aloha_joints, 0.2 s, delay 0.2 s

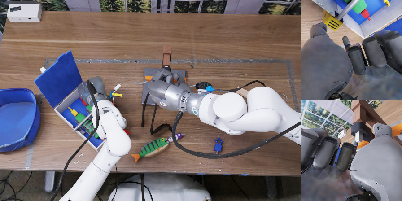R joints -3 -50 -39 -138 -79 58 27, 507 -1 349, 96 -3 -26, -3 -100 3, 44, tips -75 -135 228, -74 -188 229, -35 -148 128, -15 -150 123, 1 -156 118. L joints 45 20 32 -111 95 60 -61, 560 214 96, 7 -6 -100, 67 74 0, 46, tips -61 143 222, -60 198 222, -27 155 120, -5 155 118, 13 161 109. Camera 53 51 1195, 40 -1 -92, -1 -100 0
[0.778, 0.356, 0.567, -1.933, 1.659, 1.047, -1.066, 0.48, -0.061, 0.143, 0.222, -0.060, 0.198, 0.222, -0.027, 0.155, 0.120, -0.005, 0.155, 0.118, 0.013, 0.161, 0.109, -0.052, -0.867, -0.688, -2.412, -1.380, 1.013, 0.475, 0.46, -0.075, -0.135, 0.228, -0.074, -0.188, 0.229, -0.035, -0.148, 0.128, -0.015, -0.150, 0.123, 0.001, -0.156, 0.118]

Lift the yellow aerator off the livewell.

[0.778, 0.356, 0.567, -1.933, 1.659, 1.047, -1.066, 0.51, -0.060, 0.144, 0.222, -0.060, 0.198, 0.222, -0.027, 0.155, 0.120, -0.005, 0.155, 0.118, 0.013, 0.161, 0.109, -0.056, -0.881, -0.675, -2.454, -1.326, 1.001, 0.530, 0.49, -0.075, -0.135, 0.228, -0.074, -0.187, 0.229, -0.035, -0.148, 0.128, -0.015, -0.150, 0.123, 0.001, -0.156, 0.118]
